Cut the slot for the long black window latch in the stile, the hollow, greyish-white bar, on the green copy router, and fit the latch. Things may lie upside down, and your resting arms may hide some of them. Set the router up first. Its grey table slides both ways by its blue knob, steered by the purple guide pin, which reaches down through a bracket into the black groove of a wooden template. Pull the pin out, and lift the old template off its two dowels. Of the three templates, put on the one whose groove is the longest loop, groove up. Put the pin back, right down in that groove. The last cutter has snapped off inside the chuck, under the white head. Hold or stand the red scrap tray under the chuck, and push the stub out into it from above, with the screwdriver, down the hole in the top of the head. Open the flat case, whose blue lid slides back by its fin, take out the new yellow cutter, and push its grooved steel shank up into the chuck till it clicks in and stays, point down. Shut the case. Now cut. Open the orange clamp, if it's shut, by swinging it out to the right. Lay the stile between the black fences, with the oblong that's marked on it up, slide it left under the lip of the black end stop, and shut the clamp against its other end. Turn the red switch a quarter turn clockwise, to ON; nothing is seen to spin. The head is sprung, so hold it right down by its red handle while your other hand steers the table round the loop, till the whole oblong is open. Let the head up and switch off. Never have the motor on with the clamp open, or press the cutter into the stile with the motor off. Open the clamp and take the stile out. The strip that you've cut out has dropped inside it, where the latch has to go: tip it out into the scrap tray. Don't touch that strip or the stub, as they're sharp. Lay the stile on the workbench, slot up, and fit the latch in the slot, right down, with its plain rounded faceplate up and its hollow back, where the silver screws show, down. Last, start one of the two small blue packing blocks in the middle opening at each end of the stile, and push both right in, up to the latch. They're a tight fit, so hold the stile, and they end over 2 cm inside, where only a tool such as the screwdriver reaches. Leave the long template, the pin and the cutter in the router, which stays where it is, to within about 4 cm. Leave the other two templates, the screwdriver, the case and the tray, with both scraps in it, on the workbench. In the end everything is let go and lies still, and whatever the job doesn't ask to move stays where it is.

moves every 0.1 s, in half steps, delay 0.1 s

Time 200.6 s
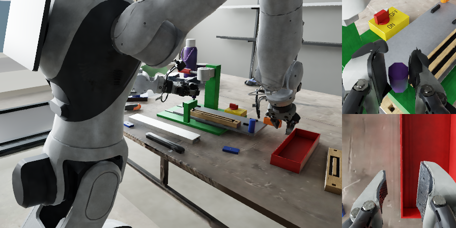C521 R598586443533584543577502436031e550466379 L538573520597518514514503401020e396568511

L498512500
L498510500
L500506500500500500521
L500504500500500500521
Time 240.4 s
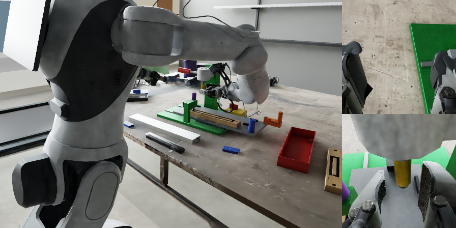C521 R538577530429519568569502572035e557518430 L491575577564547561576478439064e387498554

L441518588472458522500
L438518583472460522500
L434514580472460522500
L429516577471458524500
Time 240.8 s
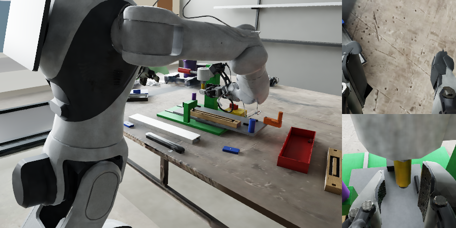C521 R538577530429519568569502572035e557518430 L477581591537568563592482465064e384497553

L427516577473458524500
L426516572474460522500
L424518572472460522500
L422520573471458524500
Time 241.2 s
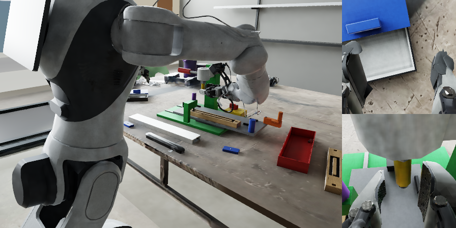C521 R538577530429519568569502572035e557518430 L458587605502587549600497501064e389493554

L455508548486476515500e553462509
L487492528502494507500
L501496504
hold
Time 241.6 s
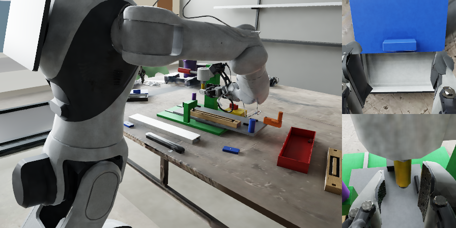C521 R538577530429519568569502572035e557518430 L452588610491589544599505511064e395489555

hold
hold
L501524502500498498494
L503548505500498498494
L500556502
